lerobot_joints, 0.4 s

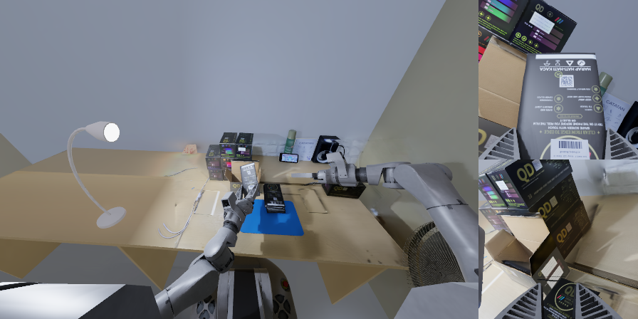R joints -70 -44 19 -105 40 -62 49, 421 -269 207, 58 65 -49, 52 -76 -39, 30. L joints 79 27 46 -106 -41 -20 21, 395 -31 152, 93 -35 -5, -28 -82 50, 84. Base. Camera -113 24 644, 84 0 -54, 0 -100 0
{"right_j1.pos": -70.2, "right_j2.pos": -44.3, "right_j3.pos": 18.9, "right_j4.pos": -105.2, "right_j5.pos": 39.6, "right_j6.pos": -62.3, "right_j7.pos": 48.5, "right_grip.pos": 25, "left_j1.pos": 79.3, "left_j2.pos": 26.8, "left_j3.pos": 45.6, "left_j4.pos": -106.4, "left_j5.pos": -40.8, "left_j6.pos": -19.7, "left_j7.pos": 21.0, "left_grip.pos": 70, "forward.pos": 0.0, "left.pos": 0.0, "turn_left.pos": 0.0}

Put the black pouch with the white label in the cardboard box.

{"right_j1.pos": -72.4, "right_j2.pos": -35.9, "right_j3.pos": 15.6, "right_j4.pos": -108.5, "right_j5.pos": 42.2, "right_j6.pos": -57.2, "right_j7.pos": 48.3, "right_grip.pos": 27, "left_j1.pos": 79.3, "left_j2.pos": 23.4, "left_j3.pos": 44.7, "left_j4.pos": -103.9, "left_j5.pos": -39.8, "left_j6.pos": -20.6, "left_j7.pos": 19.3, "left_grip.pos": 65, "forward.pos": -0.1, "left.pos": 0.0, "turn_left.pos": 0.0}
